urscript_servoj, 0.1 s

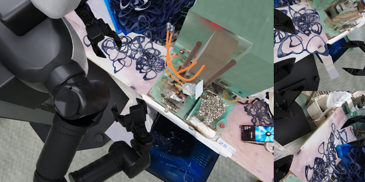R joints 59 -20 -25 -120 1 -7 70, 111 -230 100, 24 74 -63, 90 -40 -14, 92. L joints -58 44 -91 -146 39 65 -5, 199 -40 154, 2 -54 -84, -96 22 -17, 65. Camera 44 -390 1204, 12 14 -98, 77 -64 0
servoj([1.0306, -0.3521, -0.4290, -2.1006, 0.0144, -0.1243, 1.2178]) # right
rq_move(1) # right
servoj([-1.0084, 0.7639, -1.5943, -2.5406, 0.6738, 1.1407, -0.0917]) # left
rq_move(77) # left

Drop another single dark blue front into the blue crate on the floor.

servoj([0.8649, -0.2316, -0.2780, -2.1597, 0.0953, -0.1831, 1.2756]) # right
rq_move(0) # right
rq_move(117) # left
